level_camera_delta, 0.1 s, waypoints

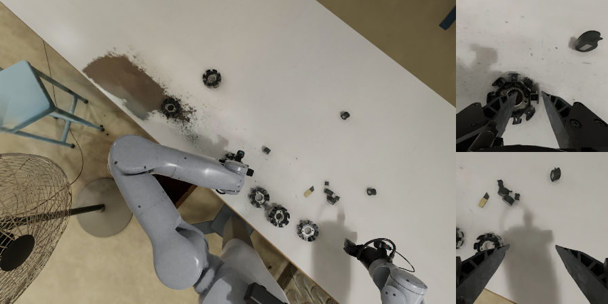R 476 887 -233, 8 97 24, 95 0 -31, 78. L 37 991 63, 8 97 24, 95 0 -31, 43. Camera 1015, 0 99 12, 100 0 0

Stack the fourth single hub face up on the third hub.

R500500500500500500500 L498458514500501500501
